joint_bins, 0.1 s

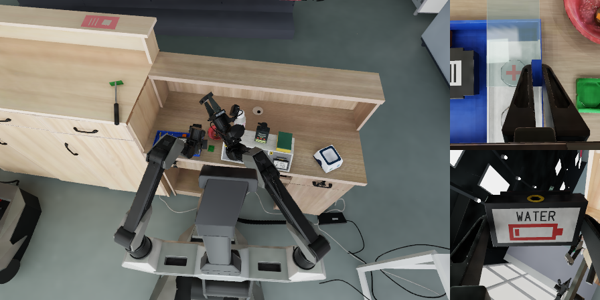R joints 40 158 -122 -74 4 83, 517 85 374, 64 53 55, 45 32 -83, 76. L joints -21 149 -87 -23 15 -10, 533 151 39, 71 -4 -70, -6 -100 0, 8. Camera -152 -27 1104, 51 3 -86, 6 -100 -1

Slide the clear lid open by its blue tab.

128 128 128 128 128 128 85 129 133 112 138 127 129 0
